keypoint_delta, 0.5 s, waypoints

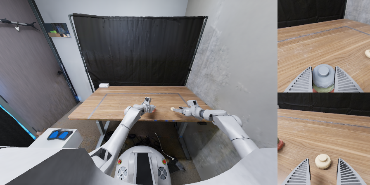R 379 535 614, -30 50 81, 94 0 34, 70. L 133 533 652, 44 49 75, 87 0 -50, 55. Base. Camera 588, 0 49 87, 100 1 0

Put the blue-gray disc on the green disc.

R500500500504500501495500499 L500501499518502490481502510 B499500500
